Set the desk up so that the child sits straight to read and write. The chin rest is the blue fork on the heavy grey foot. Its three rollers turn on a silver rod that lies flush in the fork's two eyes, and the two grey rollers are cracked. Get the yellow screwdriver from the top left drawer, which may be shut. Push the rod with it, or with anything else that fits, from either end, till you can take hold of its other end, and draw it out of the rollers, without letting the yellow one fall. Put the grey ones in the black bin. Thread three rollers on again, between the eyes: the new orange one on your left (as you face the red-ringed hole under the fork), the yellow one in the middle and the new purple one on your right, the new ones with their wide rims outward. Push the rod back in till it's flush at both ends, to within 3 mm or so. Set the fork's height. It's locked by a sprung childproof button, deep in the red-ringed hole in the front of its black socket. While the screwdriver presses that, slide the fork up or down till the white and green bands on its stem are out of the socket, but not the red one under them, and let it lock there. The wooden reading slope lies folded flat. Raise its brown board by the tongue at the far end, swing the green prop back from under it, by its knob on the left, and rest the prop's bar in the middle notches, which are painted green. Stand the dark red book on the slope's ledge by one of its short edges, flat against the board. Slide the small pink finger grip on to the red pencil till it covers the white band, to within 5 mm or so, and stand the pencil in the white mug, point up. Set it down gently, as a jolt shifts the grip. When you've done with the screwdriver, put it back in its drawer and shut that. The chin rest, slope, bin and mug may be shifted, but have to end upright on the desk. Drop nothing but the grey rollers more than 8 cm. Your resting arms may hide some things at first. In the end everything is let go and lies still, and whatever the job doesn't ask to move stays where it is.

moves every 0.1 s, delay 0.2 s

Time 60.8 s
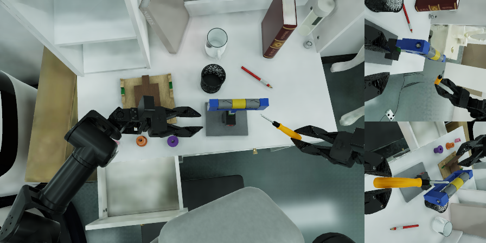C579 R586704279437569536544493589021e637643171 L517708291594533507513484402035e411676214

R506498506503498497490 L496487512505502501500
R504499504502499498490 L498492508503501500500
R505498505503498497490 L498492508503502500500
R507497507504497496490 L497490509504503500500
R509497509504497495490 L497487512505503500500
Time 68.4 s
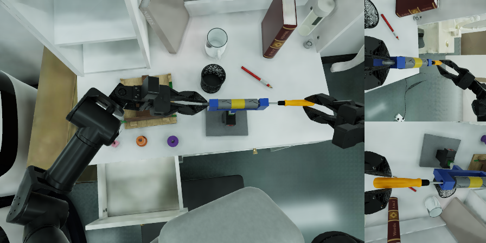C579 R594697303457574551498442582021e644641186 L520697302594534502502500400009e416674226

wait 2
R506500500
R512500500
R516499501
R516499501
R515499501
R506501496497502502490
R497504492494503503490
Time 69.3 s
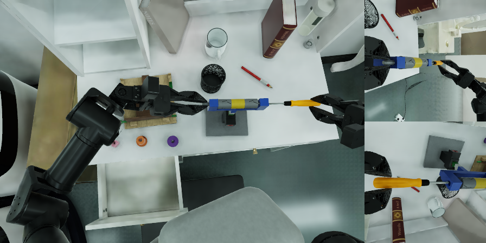C579 R601698303456574551498443582021e644641185 L520697302594534502502500400009e416674226

R491504491494503503490
R492503492495502503490
R491503492495502503490
R487505491494502503490
R484505490494501503490
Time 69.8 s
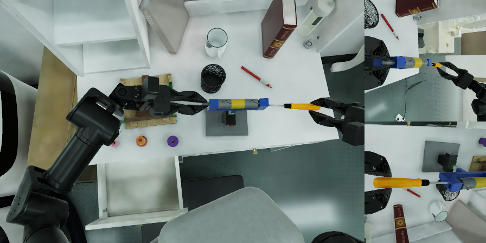C579 R599700300456577546506451587021e644641185 L520697302594534502502500400009e416674226

R482505489494500503490
R483506488494500503490
R483507488494500503490
R483507487494500503490
R482507486493500503490
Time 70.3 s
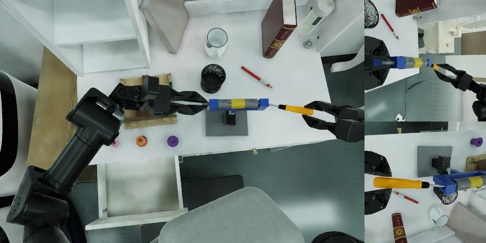C579 R594702297455579541512459591022e644641186 L520697302594534502502500400009e416674226

R480506486493500504490
R478505486494499504490
R477504486494499504490
R474504485494498505490
R471504484494498505490
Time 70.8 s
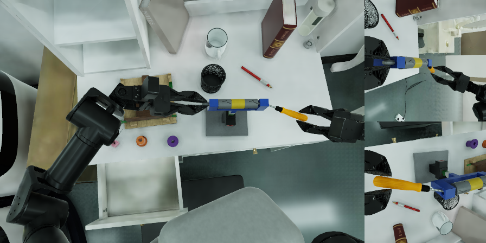C579 R591705293455582537519469593023e644640187 L520697302594534502502500400009e416674226

R468503483493498506490
R467502482493497506490
R465502482494496506490e500505505 L502500498
R463503480494496507490e500506505 L503500497
R462502479493496508490 L504500497
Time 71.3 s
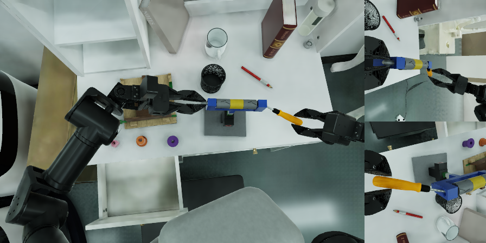C579 R588707291456583533525476594023e645640190 L519697302594535503503501400010e415674226

R461501478493496508490 L505500496
R460501477493495508490 L506500495
R459501476493495508490 L506500494
R459502476493495508490 L507500493
R458502474492495508490 L507500492
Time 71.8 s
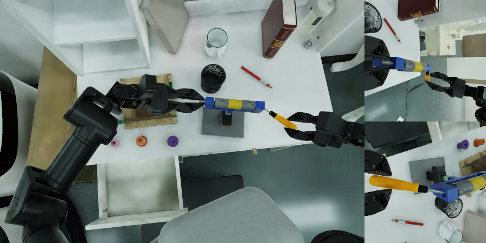C579 R584710288454584529531484594024e645642192 L518697304594535504504501400010e415674226

R500500500500500500490 L500500500500500500490
R500500500500500500490
R496500496 L500500499
R494502494
R494502494
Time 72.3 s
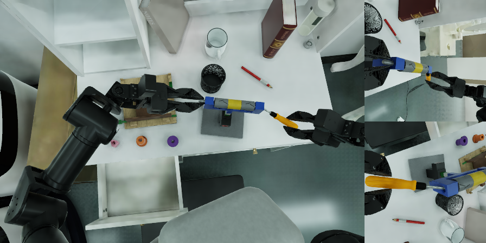C579 R583710290455584531534485593022e645642193 L518697304593535504504502400011e415674226

R494502494
R497503493
R501504492
R503506490
R505507490
R507508490
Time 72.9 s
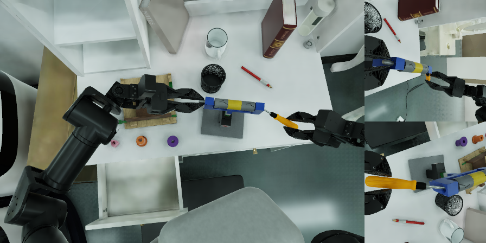C579 R584710289454583531533484593022e645642192 L518697304594535504504501400011e415674226

R506505492
R505505493
R505504493
R505503494
R508503497500500500481
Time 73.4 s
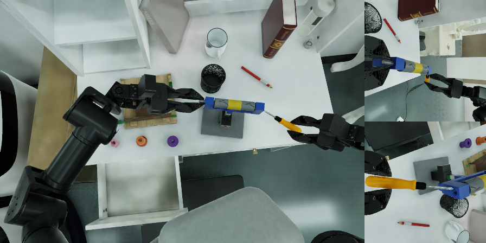C579 R587713286454584529533486593022e644642188 L518697304594535504504501400011e415674226

R506502499500501500481
R505501499500501500481
R505501499
R506502499
R506502498
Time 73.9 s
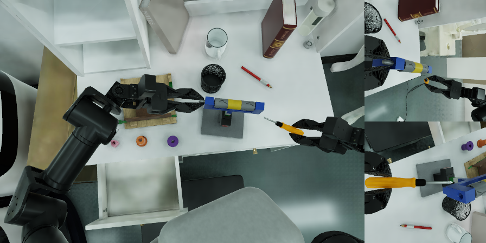C579 R590714284453584528533487593021e643643186 L518697304594535504504501400011e415674226

R506501498
R507501499
R505501500
R503500500
hold
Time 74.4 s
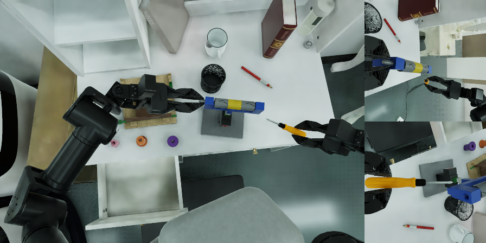C579 R592715283453584528533487593021e643643184 L518697304594535504504501400011e415674226

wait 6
R499500494 L501500500500500500522
R498500488 L501500500500500500522
R498500485 L501500500500500500518
R498500486 L501499500500500500508
R498500487
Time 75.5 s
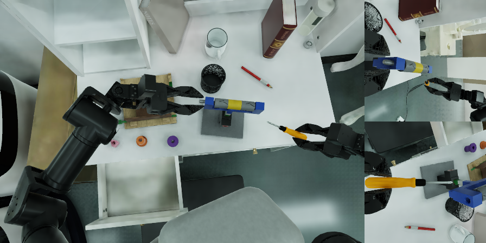C579 R592715280453584528533487593021e642643180 L518698304594535504504501400027e415674226

R498500486 L499500501500501500500
R497501485 L498500502500503500500
R497501485 L496500503500503500500
R497500486499500500490 L496500504500503500500
R498500487 L497501504500503500500
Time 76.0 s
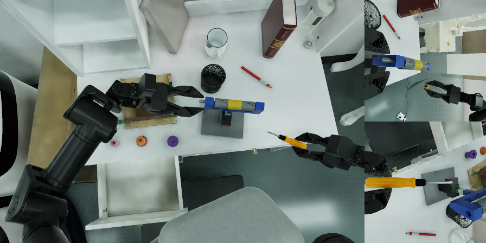C579 R591715273453584529533487593021e639642173 L518697303594535500500500400032e416673227

R494501488496500501490 L497501504501503500500
R490502489493501502490 L496501503500503499500
R487501492492500502490 L496501504500504500500
R486501492493500502490 L497501504500504500500
R489500494495500502490 L498499504
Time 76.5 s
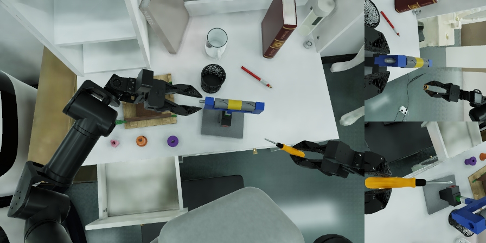C579 R589716267453585523535494594021e638641171 L516698303594534493492500400032e417673230

R488501496493500502490 L498501503
R486502497491500502490 L499500502
R483501498492499503490 L499500502
R484502497491500503490 L499501502
R486503498491500503490 L499501503
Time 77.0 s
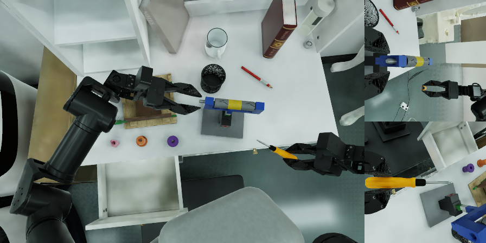C579 R582717263450586510535510593021e642642181 L516698303594534490489500401032e418672231

R485503499492500502490 L499500502
R486503498492501502490e504506523 L499500502
R485502498493500502490e503506522 L499500502
R488502499494500502490 L499500502
R488503499494500502490 L499500502
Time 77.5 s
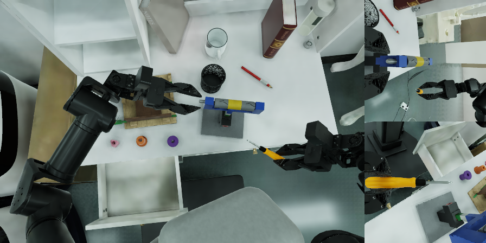C579 R574718261446584497536526590021e645643193 L516698303594534490489500401032e418672231

R487504498494501502490 L499500502
R486504498494501502490 L499500502
R487504498493501502490 L499500502
R488504498493501501490
R488505498495501501490
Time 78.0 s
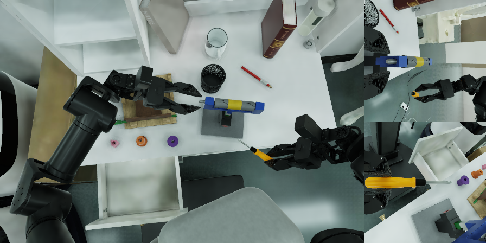C579 R567720260443581488536538586021e645644203 L516698303594534490490500401032e418672232

R487505498496501501490
R487505497496501501490
R487505498496501501490
R488505498496501501490
R488505498497501501490
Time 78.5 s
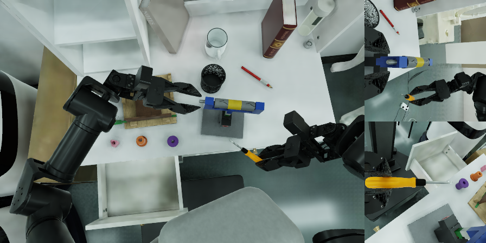C579 R561723259441579483537545581021e645645211 L516698304594534490490500401032e418672232

R487506498
R486506498498501501490
R486506497e491519504
R487506498498501501490
R487506498
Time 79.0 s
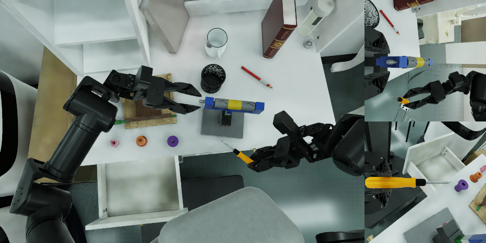C579 R555725258440578481538548579021e642651214 L516698304594534490490500401032e418672232

R487507499500501500490
R487508498
R487507497500501500490
R488507497e496506504
R487506497501501499490e497504505
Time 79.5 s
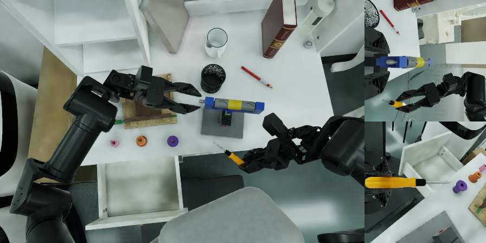C579 R549730257440578482540548578021e638659215 L516698304594534490490500401032e418672232

R489508497
R487508496501500500490
R487508497502500500490
R488508497502501499490
R488508496502500499490
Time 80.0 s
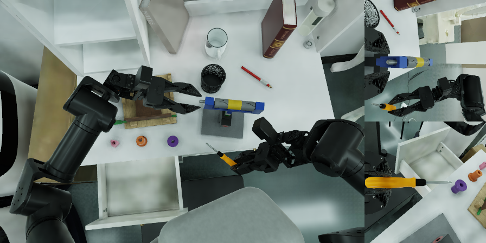C579 R543733256440579485541546578021e635663216 L516698304594534490490500401032e418672232

R488508496502499499490e498502504
R488508497503500499490e498501505
R489509497503500499490
R488508495502499499490
R488508495502499499490
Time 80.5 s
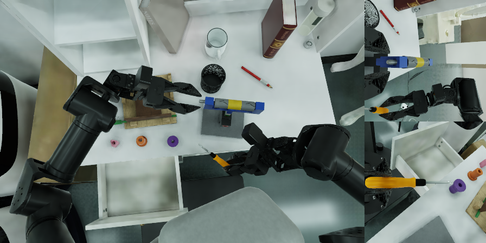C579 R537738256442581491543540581021e632667216 L516698304594534490490500401032e418672232

R488508497503499499490
R488509497503499499490
R487508497503499499490e495504505
R488508497503499498490e496503506
R489509496503498498490
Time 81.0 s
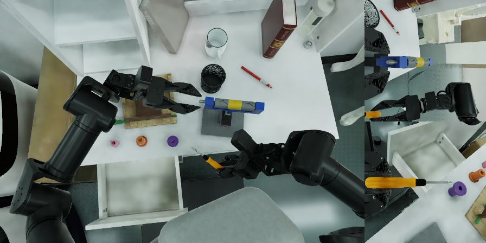C579 R531742255444582494543535583021e629672216 L516698304594534490490500401032e418672232

R488508496503498499490
R488508496503498499490
R487508496504498499490
R488508496503498499490
R488508496503497499490
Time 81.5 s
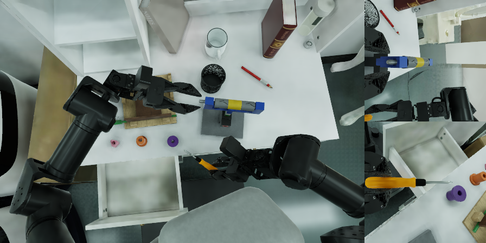C579 R525747254446584499542527587021e625675217 L516698304594534490490500401032e418672232

R488509498503497498490
R487508496503497498490
R488508497503497498490e493504509
R489509497503497498490e494503509
R489508497503496499490
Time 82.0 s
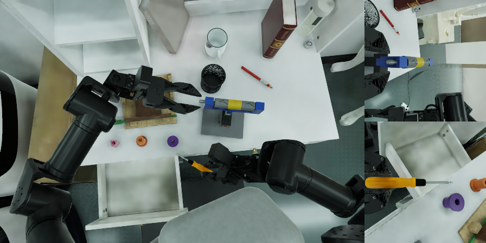C579 R519751252449586502539521590021e620679219 L516698304594534490490500401032e418672232

R487508496503496499490
R488509496503496498490
R488508496502496498490
R489508497502496498490
R488508498503496499490
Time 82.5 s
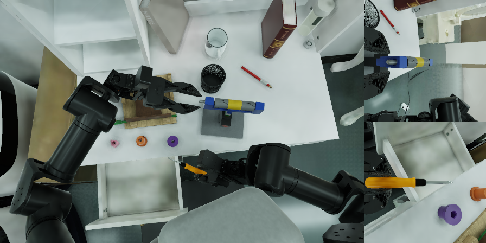C579 R513754251450587504534515593021e616681222 L516698304594534490490500401032e418672232

R488509497503495499490
R488508496502495498490
R488508496502495498490
R488507497502495499490e490501513
R489508497502495498490
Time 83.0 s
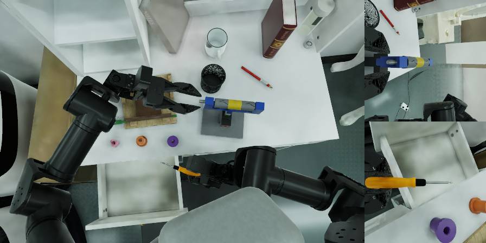C579 R507758250452588504526509596021e610684227 L516698304594534490490500401032e418672232

R489508498502494498490
R488508497502494499490
R489508498502494498490
R489507497501494498490
R488507498502494498490
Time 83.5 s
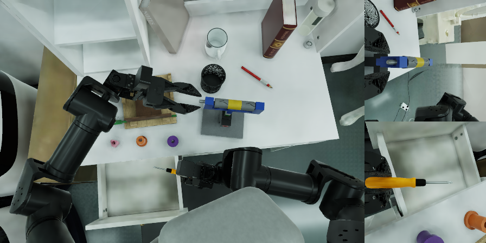C579 R501762249454589503517506598021e604685232 L516698304594534490490500401032e418672232

R489508498502494498490
R488508496501494499490
R488508498501494498490
R489507498502494498490
R489507498502494499490
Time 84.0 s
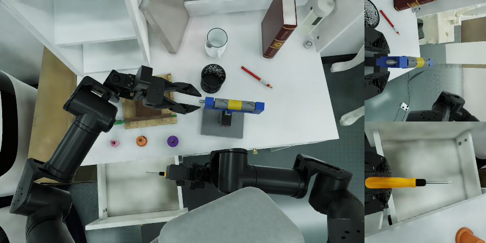C579 R495765248456590501508503600021e598686237 L516698304594534490490500401032e418672232

R491510497501494498490
R491511498501494498490
R489510499501494499490
R491509499501495498490
R493511499501496498490
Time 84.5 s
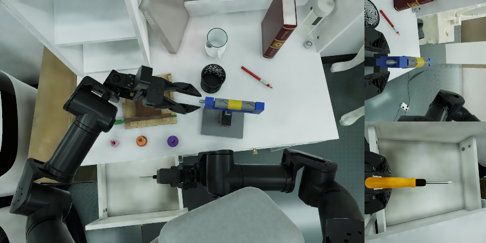C579 R488770246457590498496501600021e590686242 L516698304594534490490500401032e418672232

R494513499501497499490
R496515499501497499490
R496514499
R496513499500498499490
R497514499
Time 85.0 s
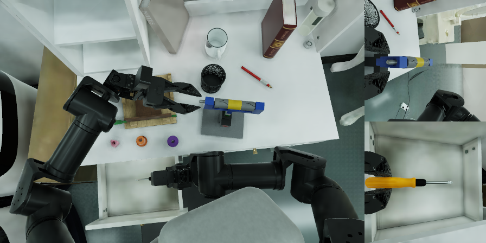C579 R484776246459591497491500600021e585686243 L516698304594534490490500401032e418672232

R498515500
R500516500
R500516498
R499515498
R499515498
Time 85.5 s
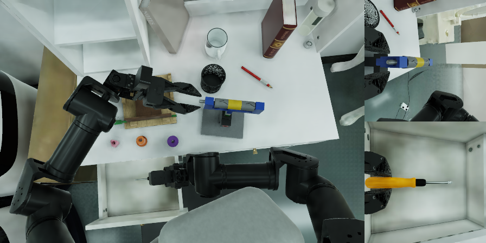C579 R482782246459591496490500600021e581686243 L516698304594534490490500401032e418672232

R499516498
R500516498
R500515498
R500514498
R500510498
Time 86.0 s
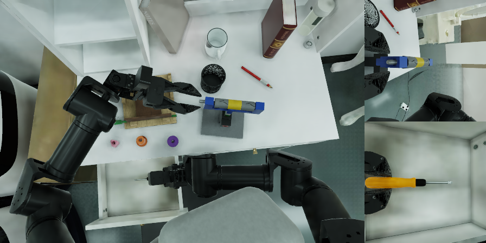C579 R481790246459591496490500600021e578688241 L516698304594534490490500401032e418672232

R501509498
R500509499
R501510498
R501509498
R501509498
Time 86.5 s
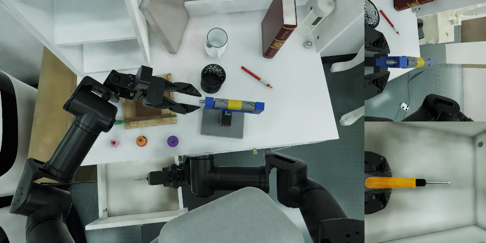C579 R480793246459591496490500600021e576688240 L516698304594534490490500401032e418672232

R500508499
R501507499
R501506499
R501506498
R501505498
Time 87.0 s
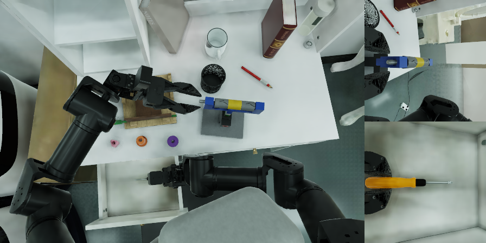C579 R480797246459591496490500600021e574689239 L516698304594534490490500401032e418672232

R501505499
R501505499
R501505499
R501506498
R501505498e497503494
